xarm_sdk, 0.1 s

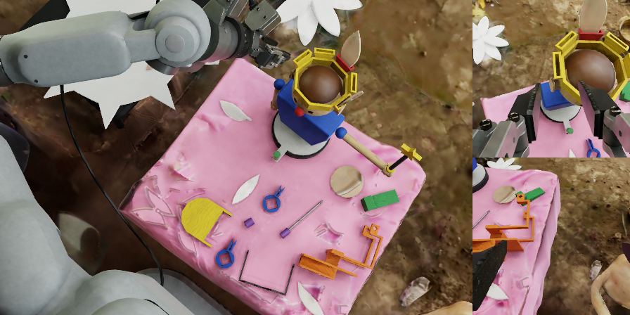R 292 -327 250, 76 23 -61, 28 -96 -2, 100. L 553 215 412, 57 -25 -78, -19 -97 17, 34. Camera 158 -1 1275, 20 16 -97, 64 -77 0
right.set_servo_cartesian([291.5, -326.9, 250.2, -177.7, -52.3, 14.3])
right.set_gripper_position(850)
left.set_servo_cartesian([552.7, 215.0, 411.9, 167.8, -36.7, -4.1])
left.set_gripper_position(286)

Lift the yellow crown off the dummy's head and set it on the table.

left.set_servo_cartesian([567.3, 208.4, 389.6, 168.0, -35.7, -3.7])
left.set_gripper_position(279)
